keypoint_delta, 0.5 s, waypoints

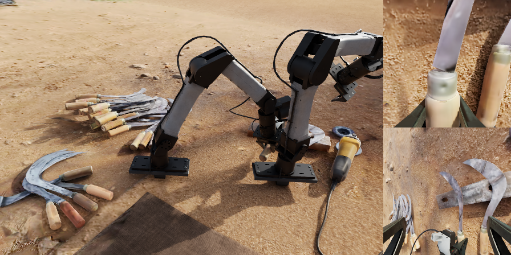R 510 425 941, -24 74 63, 60 62 -51, 97. L 312 647 858, 25 96 13, 81 -13 -56, 29. Camera 701, 0 54 84, 100 0 0

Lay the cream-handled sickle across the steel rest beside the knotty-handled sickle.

R500500500497497502503503498 L507532497474506513521498480
